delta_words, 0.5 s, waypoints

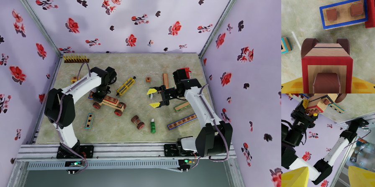R 65 676 343, -92 38 -7, 25 44 -86, 48. L -232 823 420, -26 96 1, 37 9 92, 31. Camera 912, 2 88 48, 100 -2 0

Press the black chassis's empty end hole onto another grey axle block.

R right 0 L down 9 near 3 tipaway 0 close 31
